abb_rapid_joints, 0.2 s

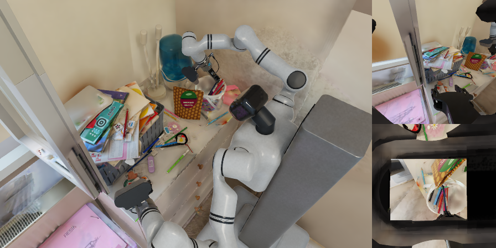R joints 101 78 -160 -42 -80 -113 141, 358 -266 173, -17 -49 -85, 94 -33 0, 5. L joints 23 -80 19 103 72 105 -146, 237 414 234, 74 -32 -60, -40 -92 -1, 66. Camera -132 602 1049, 39 -49 -78, -78 -62 0
T_ROB_R: MoveAbsJ [101.0,77.5,-160.0,-41.8,-79.9,-112.6,141.0], vmax, fine, tool0;
T_ROB_R: g_MoveTo 5.4;
T_ROB_L: MoveAbsJ [23.1,-79.5,19.0,102.6,71.6,105.5,-146.5], vmax, fine, tool0;
T_ROB_L: g_MoveTo 65.6;

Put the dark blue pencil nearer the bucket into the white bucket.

T_ROB_R: MoveAbsJ [101.2,79.3,-160.4,-40.6,-80.3,-112.2,141.4], vmax, fine, tool0;
T_ROB_R: g_MoveTo 0.0;
